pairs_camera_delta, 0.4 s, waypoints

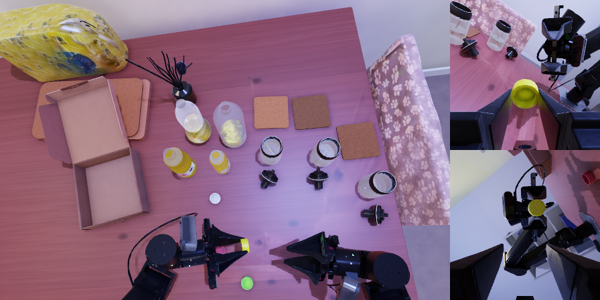R 144 231 632, -99 -7 14, 4 76 64, 53. L 39 227 678, 99 -12 6, 13 67 -74, 31. Camera 851, -12 -25 -96

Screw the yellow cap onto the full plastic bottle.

R: position x=-20 y=+0 z=+6 rotation rx=+4.2 ry=-0.5 rz=-4.3 grip=-1 | L: position x=+28 y=-1 z=-31 rotation rx=+2.6 ry=+10.4 rz=+6.6 grip=-31
